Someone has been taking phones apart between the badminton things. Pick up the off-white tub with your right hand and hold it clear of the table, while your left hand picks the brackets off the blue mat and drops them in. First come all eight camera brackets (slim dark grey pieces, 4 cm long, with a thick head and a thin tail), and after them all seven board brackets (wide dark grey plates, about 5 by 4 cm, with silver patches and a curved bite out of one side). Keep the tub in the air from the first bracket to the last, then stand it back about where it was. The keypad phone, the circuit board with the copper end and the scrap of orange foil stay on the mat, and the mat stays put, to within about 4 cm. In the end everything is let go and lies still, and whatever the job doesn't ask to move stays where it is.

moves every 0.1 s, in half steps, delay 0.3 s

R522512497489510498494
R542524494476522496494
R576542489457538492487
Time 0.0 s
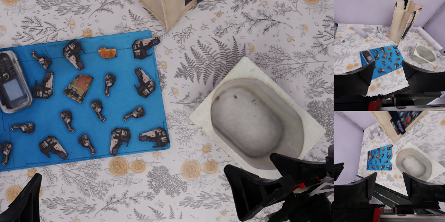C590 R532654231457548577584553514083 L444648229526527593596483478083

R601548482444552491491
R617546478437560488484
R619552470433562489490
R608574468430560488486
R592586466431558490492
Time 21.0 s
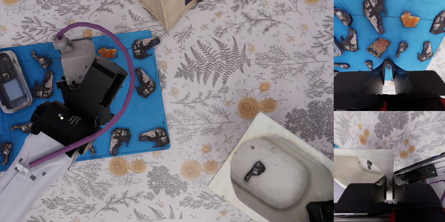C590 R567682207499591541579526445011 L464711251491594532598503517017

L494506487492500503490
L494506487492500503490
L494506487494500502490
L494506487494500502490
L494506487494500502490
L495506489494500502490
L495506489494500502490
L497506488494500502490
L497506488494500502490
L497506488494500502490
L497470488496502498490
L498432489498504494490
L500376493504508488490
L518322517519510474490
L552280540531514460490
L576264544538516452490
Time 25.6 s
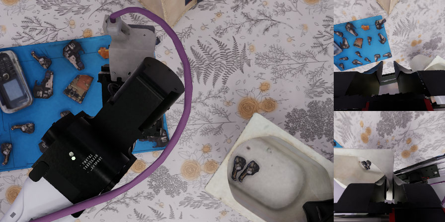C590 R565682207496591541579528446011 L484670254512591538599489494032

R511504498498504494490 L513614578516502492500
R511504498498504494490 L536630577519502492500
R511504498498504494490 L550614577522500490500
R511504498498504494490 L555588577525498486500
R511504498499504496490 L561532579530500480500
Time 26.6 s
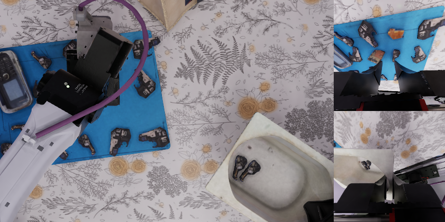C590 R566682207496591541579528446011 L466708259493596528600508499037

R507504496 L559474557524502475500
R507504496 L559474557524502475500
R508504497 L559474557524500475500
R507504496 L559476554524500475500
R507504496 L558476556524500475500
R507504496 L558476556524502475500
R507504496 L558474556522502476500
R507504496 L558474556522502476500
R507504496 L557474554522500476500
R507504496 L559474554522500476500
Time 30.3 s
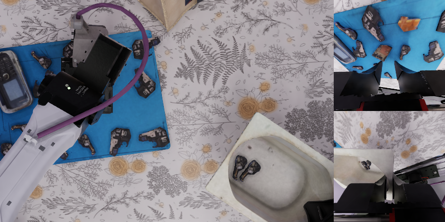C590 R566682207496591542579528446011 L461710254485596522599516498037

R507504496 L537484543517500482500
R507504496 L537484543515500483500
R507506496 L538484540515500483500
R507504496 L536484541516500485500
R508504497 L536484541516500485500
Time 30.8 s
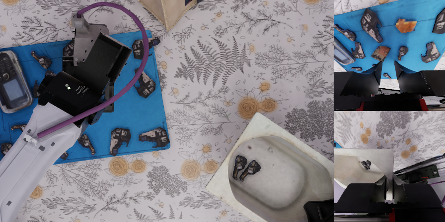C590 R566682207496591542579528446011 L462710255486596523599515498037

R507504496 L536484541516500485500
R507504496 L536484541515500483500
R507504496 L536484541515500483500
R507506496 L533484540516500485500
R507504496 L530486535515500486500
R507504496 L529486534513500487500
R507506496 L528486532513500487500
R507504496 L528486532511500488500
R507504496 L527486530511500488500
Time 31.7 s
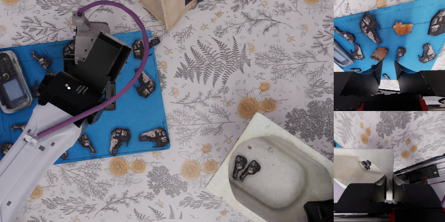C590 R566682207496591542579528446011 L463709256488596524599513498037

R507504496 L527486530511500488500
R507504496 L527486530511500488500
R507504496 L527486530511500488500
R505504497 L527486530511500488500
R505504497 L523488528512500490500
R505504497 L516492521509500492500
R502504496 L509496511504500495500
R502504496 L506498506
R502504496 L505498504
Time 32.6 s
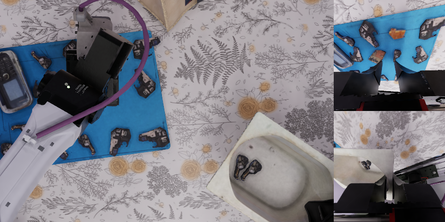C590 R566682207498591542579527445011 L465708259492596528600509498037

R502504496 L502498503
R502504496
R502504496
R502504496 L528496525513498491500
R502504496 L553492549527498483500
R502504496 L551504545522498486500
R502504496 L539516530512498490500
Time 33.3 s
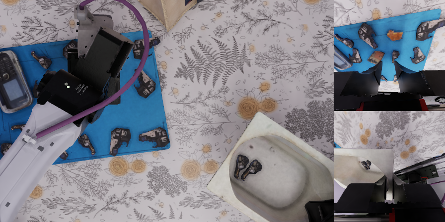C590 R566682207498591542579527445011 L466708260493595529600507498037

R502504496 L519530511502498496500
R502504496 L506538501496496501500
R502504496 L502538496494496502500
R502504496 L500540493492496503500
R502504496 L500532493495496503462
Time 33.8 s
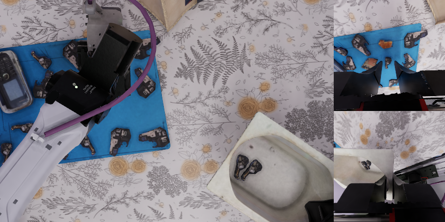C590 R566682207498591542579527445011 L472710265498593536600502498037

R502504496 L500530493495496503462
R499504496 L493530493496496505475
R499504496 L490530492494496506484
R499504496 L490530492494496506484
R499504496 L490530492494496506484
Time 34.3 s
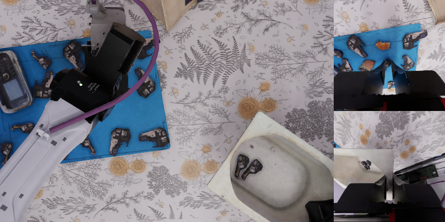C590 R566682208498591542579527445011 L473711265500593536600501498016

R499504496 L490530492494496506490
R499504496 L490530492494496506490
R499504496 L490528492494496506490
R499504496 L490528492494496506490
R499504496 L490528492494496506490
R499504496 L490528492496496505490
R499504496 L490528492496496505490
R498504497 L490528492496496505490
R498504497 L490528492496496505490
R498504497 L490492492497496502490
R499504496 L490456492499496498490
R501504497 L490398492502498492490
R501504497 L496342493506498484490
R499504498 L507294493512498475490
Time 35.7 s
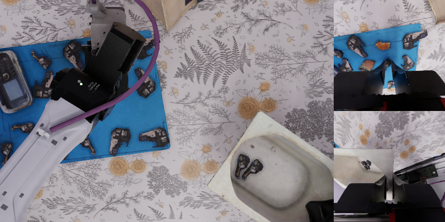C590 R566682207498591542579527445011 L473711265499594535600502498017

R498504497 L512268490515498471490
R498504497 L537288462511500469490
R499504498 L558320436502500470490
R501504497 L591372405494502468490
R501504497 L622402387491504468490
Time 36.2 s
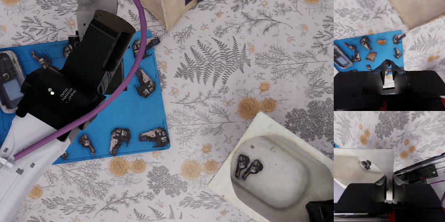C590 R566682207498591541579527445011 L476683267509590542600491497017

R501504497 L644434377491504465490
R499504498 L649446381493500464490
R499504498 L650452390497496462490
R498504497 L654450402500492460490
R499504498 L660448412503492457490
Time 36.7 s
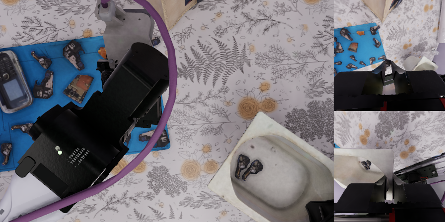C590 R566682207498591541579527445011 L500664250528587540596473492017

L666450421503490457490
L653494434499490469490
R499504498 L638538444495490484490
R499504498 L589570471493488500490
L551578491494488509490
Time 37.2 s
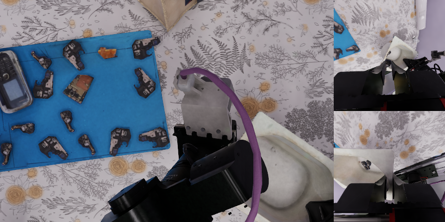C590 R566682207498591541579527445011 L527659231544581537589456491017

L519538507499488506517
L507494514502490499517
L487440516508488490516
L465406516511484483500
L403408520510474489500
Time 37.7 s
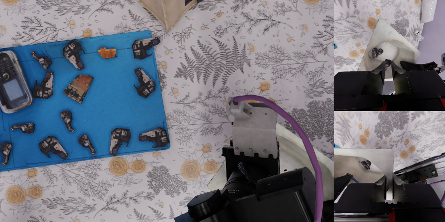C590 R567682207498591541579526445011 L541673223541585533591459496031

L350400526510466493500
L307422533507458500500
L294450539504458507500
L292490533498458516500
L293514527495462522500
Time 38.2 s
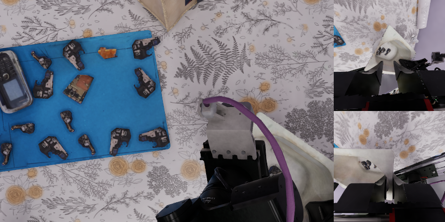C590 R567683207498591541579526445011 L527661226540582540589454505032

L296526521492462524505
L293528516493464526505
L301548513491464527500
L309574507491466530500
L344618502486470533500
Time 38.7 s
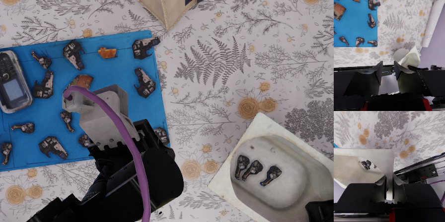C590 R567683207498591541579526445011 L494660233524586546588461528035

L376650500484472534500
L425666501487476532500
L457674507491478527500
L478650514497480521500
L489624517501482516500
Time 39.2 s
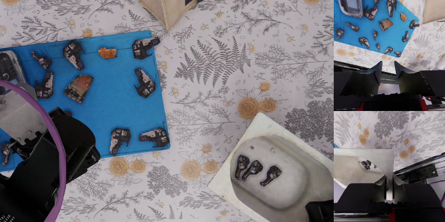C590 R567683207498591541579526445011 L463679234498592538584481551037

L493568519508486509500
L496530517510490505500
L494508509509494503500
L491504501505496504500
L487506494503498505500
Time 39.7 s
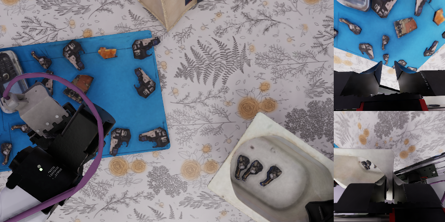C590 R567683207498591541579526445011 L459704235484594531580494559037

L486506493502498506500
L487506492502498506500
L486506490500498507500
L485506491500498507500
L485506491500498507500
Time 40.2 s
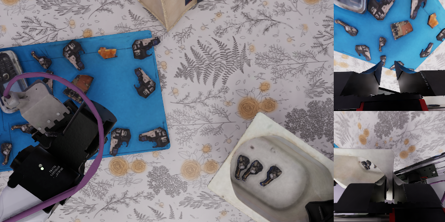C590 R567683207498591541579526445011 L460704236485593533579491560037

L485506491500498507500
L485506491500498507500
L485506491500498507500
L486506490500498507500
L488506489
L492504491
L494500494
L496500493
L496500493
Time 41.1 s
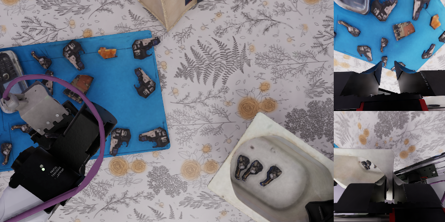C590 R567683207498591541579526445011 L459704236482593533579493561037

L496500493
L493518478489500505500
L491536461477500508500
L489546457473500510500
L486550457473500513500
L488542463476500511500
L490538466479500509500
L494524476484500505462
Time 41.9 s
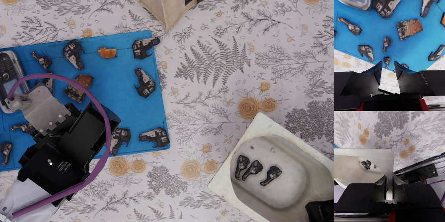C590 R567683207498591541579526445011 L458708234478593528579500561037

L496520479486500504462
L488518474484502505475
L483518470483502506483
L483518470483502506483
L483518470483502506483
